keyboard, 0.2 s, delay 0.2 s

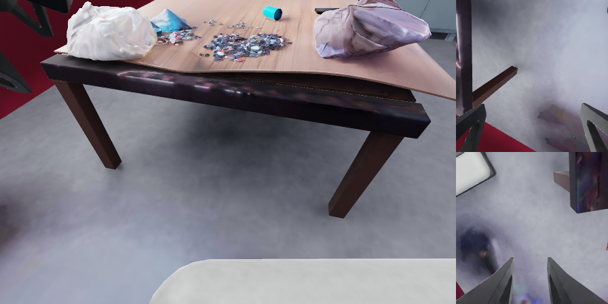R 418 116 347, 0 100 1, 43 -1 90, 30. L -251 118 287, 1 92 40, -1 40 -92, 89. Base. Camera 317, 0 71 70, 100 0 0

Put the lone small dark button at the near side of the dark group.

R> x1 B 9 4 0.0
